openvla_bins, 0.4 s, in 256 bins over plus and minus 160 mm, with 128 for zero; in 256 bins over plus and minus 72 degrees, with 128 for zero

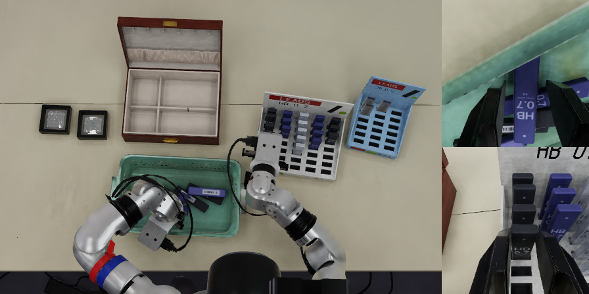R 106 -25 1336, 14 -74 66, 99 15 -5, 19. L -113 156 1356, -3 24 97, -84 -53 10, 34. Camera 1367, 0 -28 -96

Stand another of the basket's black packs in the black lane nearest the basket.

127 128 128 128 128 128 101 128 128 128 127 129 128 20
